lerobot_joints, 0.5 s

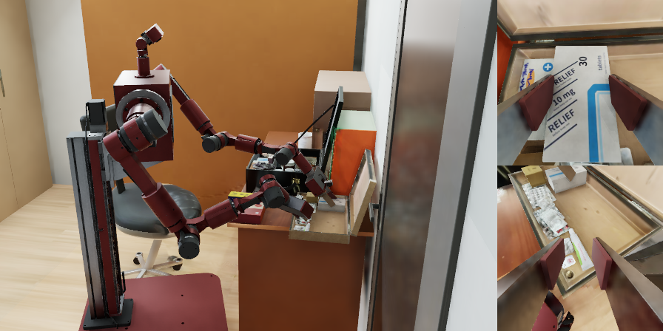R joints 119 -93 -87 -86 25 80 -38, 560 -161 80, 55 45 -70, 64 -77 0, 30. L joints -128 -117 116 -42 15 48 -19, 747 48 41, 60 -24 -76, -38 -93 0, 56. Camera 129 -1766 887, 13 93 -34, 99 -14 0
{"right_j1.pos": 119.5, "right_j2.pos": -93.1, "right_j3.pos": -87.3, "right_j4.pos": -86.3, "right_j5.pos": 24.6, "right_j6.pos": 80.1, "right_j7.pos": -38.0, "right_grip.pos": 33, "left_j1.pos": -128.3, "left_j2.pos": -116.5, "left_j3.pos": 115.5, "left_j4.pos": -41.8, "left_j5.pos": 14.8, "left_j6.pos": 48.5, "left_j7.pos": -18.5, "left_grip.pos": 61}

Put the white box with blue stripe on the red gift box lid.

{"right_j1.pos": 119.5, "right_j2.pos": -93.1, "right_j3.pos": -87.3, "right_j4.pos": -86.3, "right_j5.pos": 24.6, "right_j6.pos": 80.1, "right_j7.pos": -38.0, "right_grip.pos": 33, "left_j1.pos": -125.7, "left_j2.pos": -116.0, "left_j3.pos": 116.5, "left_j4.pos": -57.6, "left_j5.pos": 10.8, "left_j6.pos": 61.0, "left_j7.pos": -10.9, "left_grip.pos": 49}
